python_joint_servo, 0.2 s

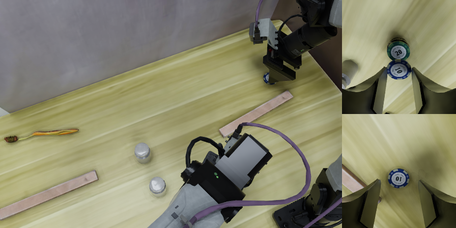R joints -23 111 76 -49 -29 -77, 356 -357 43, 27 40 -87, 82 -57 -1, 60. L joints -69 94 62 -39 -5 -13, 121 -40 64, 19 -26 -95, -83 -56 -1, 39. Camera 56 80 702, 40 -18 -90, -41 -91 0
right.servo_j([-0.406, 1.932, 1.323, -0.857, -0.499, -1.336])
right.gripper.move(0.060)
left.servo_j([-1.206, 1.643, 1.075, -0.680, -0.083, -0.221])
left.gripper.move(0.039)

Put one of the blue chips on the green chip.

right.servo_j([-0.410, 1.936, 1.309, -0.840, -0.499, -1.340])
left.servo_j([-1.193, 1.699, 1.128, -0.679, -0.076, -0.211])
left.gripper.move(0.026)
